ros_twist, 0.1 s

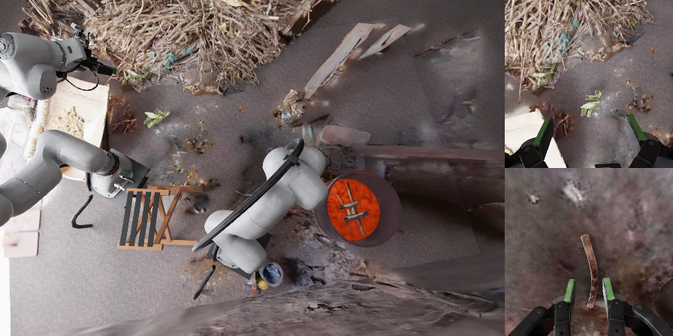R 474 -505 34, -1 0 -100, 91 -41 -1, 40. L 353 412 561, 50 0 -87, -1 -100 -1, 91. Camera 91 -384 1424, 19 10 -98, 47 -88 0

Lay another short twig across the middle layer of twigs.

right_twist: {linear: {x: 0.000, y: 0.001, z: -0.007}, angular: {x: 0.00, y: 0.00, z: 0.00}}
right_gripper: {position: 0.040}
left_twist: {linear: {x: 0.000, y: 0.000, z: 0.000}, angular: {x: 0.00, y: 0.00, z: 0.00}}
left_gripper: {position: 0.091}
